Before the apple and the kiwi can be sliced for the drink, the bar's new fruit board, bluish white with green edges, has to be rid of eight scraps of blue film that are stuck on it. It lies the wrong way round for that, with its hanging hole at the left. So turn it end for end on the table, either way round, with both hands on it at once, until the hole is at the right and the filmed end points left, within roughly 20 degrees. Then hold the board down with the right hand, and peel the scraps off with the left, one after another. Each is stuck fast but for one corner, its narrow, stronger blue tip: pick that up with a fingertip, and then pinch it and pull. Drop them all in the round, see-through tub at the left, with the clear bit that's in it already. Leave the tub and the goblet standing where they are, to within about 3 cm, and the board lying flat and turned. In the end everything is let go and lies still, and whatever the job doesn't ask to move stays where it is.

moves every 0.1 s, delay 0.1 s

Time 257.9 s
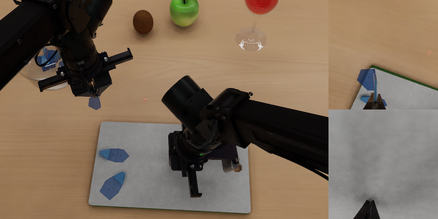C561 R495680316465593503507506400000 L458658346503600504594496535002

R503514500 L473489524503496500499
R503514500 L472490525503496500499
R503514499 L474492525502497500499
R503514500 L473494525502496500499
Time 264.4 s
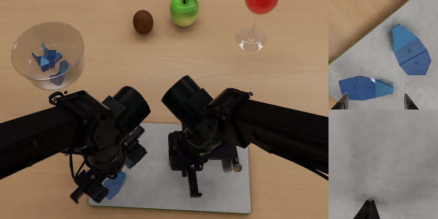C561 R495680316465593503507506400000 L469676307501600501567498574055

R503514500 L499510497
R503514500 L499510497
R503514500 L499508497
R503514499 L499505497
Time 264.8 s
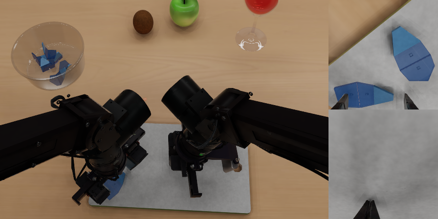C561 R495680316465593503507506400000 L469678307501600502567498574055

R503514499 L499504497
R503514500 L499504497
R503514500 L499504497
R503514500 L499503497
R503514499 L499503497
R503514499 L499503497
R503514500 L499503498
R503514500 L499503498
R503514500 L499503497
R503514500 L499503497
R503514499 L499503498
R503514499 L499502498498500500464
R503514500 L499501498498500500464
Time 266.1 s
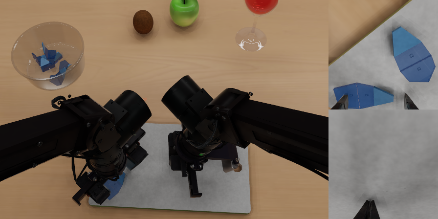C561 R495680316465593503507506400000 L469678307500600501567499574050

R503514500 L503501501500500499476
R503514499 L498501495498500501493
R503514499 L496498493497500502500
R503514500 L495496493497500502500
